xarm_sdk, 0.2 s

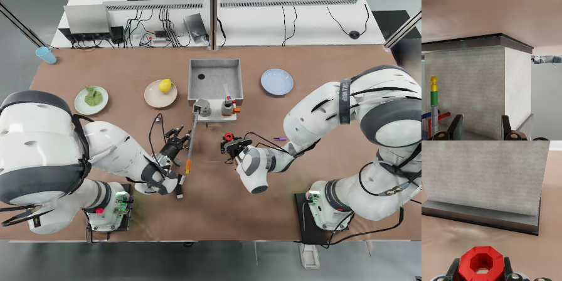R 292 -68 54, 82 27 -51, 31 -95 0, 43. L 314 154 120, 87 -49 -11, 49 87 0, 40. Camera -54 20 937, 35 1 -94, -1 -100 -1
right.set_servo_cartesian([292.0, -68.1, 53.7, -179.9, -59.5, 18.3])
right.set_gripper_position(429)
left.set_servo_cartesian([313.8, 154.0, 119.9, 178.7, 83.9, 149.4])
left.set_gripper_position(402)

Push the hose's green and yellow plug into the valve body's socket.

right.set_servo_cartesian([296.9, -52.9, 52.5, -179.9, -59.6, 18.2])
right.set_gripper_position(29)
left.set_servo_cartesian([313.6, 153.7, 120.0, 178.5, 84.0, 149.1])
left.set_gripper_position(400)
